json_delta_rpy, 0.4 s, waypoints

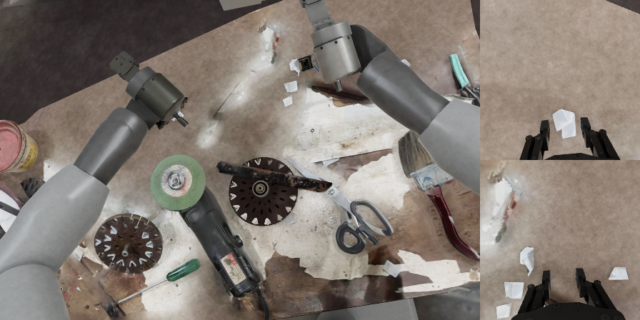R 583 -100 42, 46 5 -89, 12 -99 1, 32. L 553 238 22, 31 22 -93, 59 -80 1, 40. Camera 158 -47 850, 29 17 -94, -16 -96 -22

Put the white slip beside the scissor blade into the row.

{"right": {"position": {"x": -34.7, "y": -115.1, "z": 4.3}, "rotation": {"roll": 0.2, "pitch": 1.4, "yaw": 13.1}, "grip": 0.47}, "left": {"position": {"x": 0.2, "y": -0.1, "z": -9.5}, "rotation": {"roll": 0.3, "pitch": 0.0, "yaw": -0.2}, "grip": 0.56}}
